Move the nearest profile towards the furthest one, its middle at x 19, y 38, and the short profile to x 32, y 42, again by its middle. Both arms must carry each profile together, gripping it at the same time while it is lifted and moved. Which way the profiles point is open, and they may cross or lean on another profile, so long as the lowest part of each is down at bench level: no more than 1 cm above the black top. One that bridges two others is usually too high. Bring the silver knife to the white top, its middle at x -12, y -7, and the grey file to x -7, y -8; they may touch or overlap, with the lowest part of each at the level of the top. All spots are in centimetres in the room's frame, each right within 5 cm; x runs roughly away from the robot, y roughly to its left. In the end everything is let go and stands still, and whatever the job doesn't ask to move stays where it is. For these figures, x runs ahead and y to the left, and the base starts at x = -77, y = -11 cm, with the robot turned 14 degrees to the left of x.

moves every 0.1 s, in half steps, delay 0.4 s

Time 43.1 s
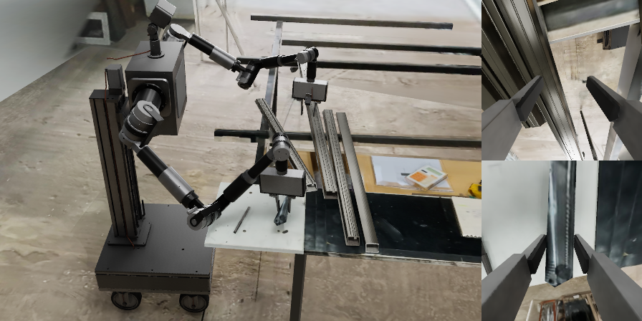C534 R538797605510599503596492473031e475790591 L581797775500600500404500527050e518760824 E500536

R379526522495494512500e435500453
R395522516495494510500e446498463
R418516510496494508500e458496472
R448510505496496506500e475496483
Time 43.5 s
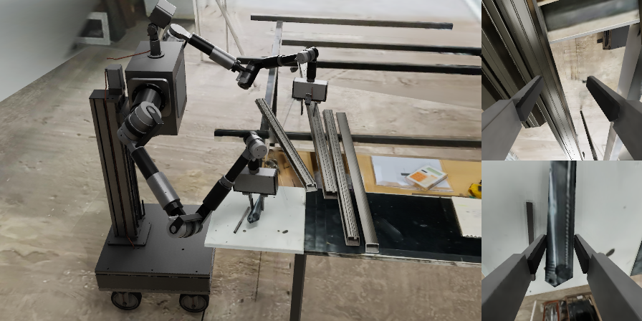C534 R518801611509600503596492474031e461793580 L581797775500600500404500527050e518760824 E500536

R480504501e492498494
R496500500
hold
hold
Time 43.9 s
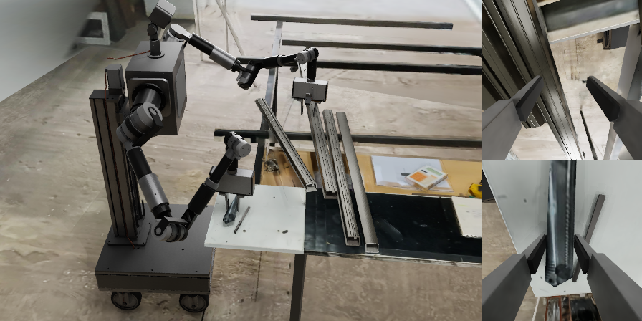C534 R495805615501600501598499478031e449793572 L581797775500600500404500528050e518760824 E500536

hold
R498508500
R498518500
R496520500
R496518500
R498516500
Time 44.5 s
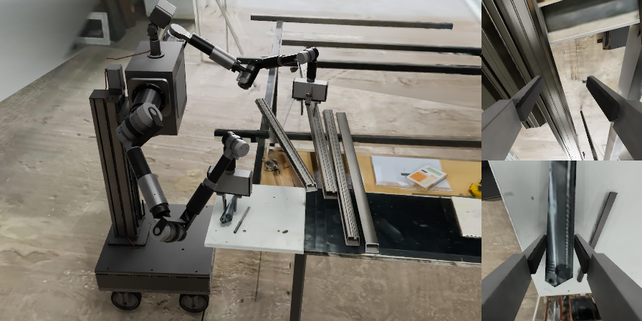C534 R493806615500600500598500479031e448792571 L581797775500600500404500528050e518760824 E500536

R498512500
R498506500
hold
hold
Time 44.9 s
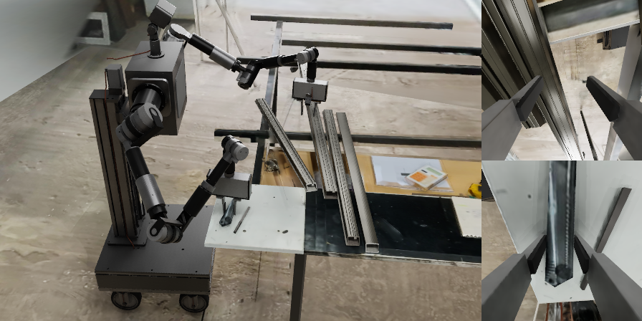C534 R492810616500600500598500478031e445793571 L581797775500600500404500528050e518760824 E500536

hold
Le507482522
Le516462543
L502498506e517450549
L500500504e517442547
L500502506e517434549
